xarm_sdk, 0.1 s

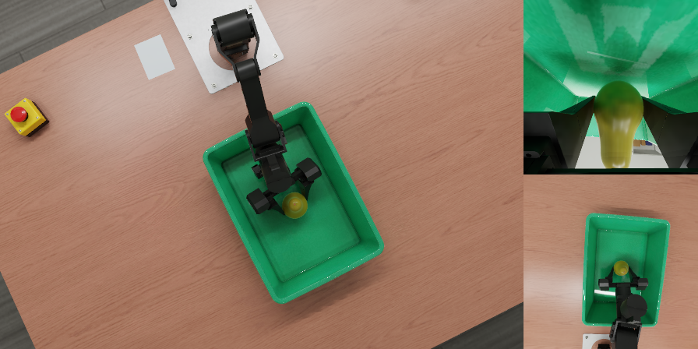R 444 -47 49, 73 2 -68, -9 99 -7, 58. Camera 427 -119 1401, -6 3 -100, 45 90 0
arm.set_servo_cartesian([443.6, -46.6, 49.1, -174.1, 46.6, -170.3])
arm.set_gripper_position(572)

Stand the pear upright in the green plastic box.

arm.set_servo_cartesian([443.1, -46.5, 47.2, -174.0, 46.6, -170.3])
arm.set_gripper_position(468)
